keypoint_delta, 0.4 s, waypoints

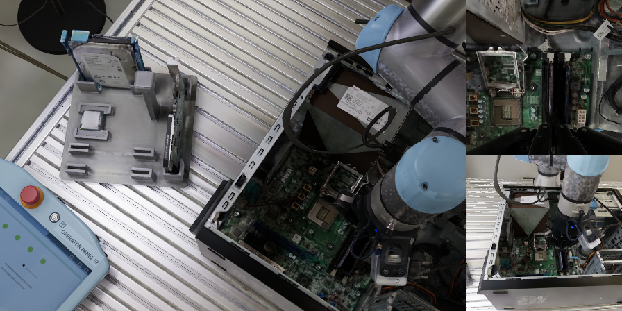R 200 899 162, -5 100 -2, 83 3 -55, 3. Camera 951, 0 95 30, 100 0 0

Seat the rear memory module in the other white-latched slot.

R500505500505501499498500504
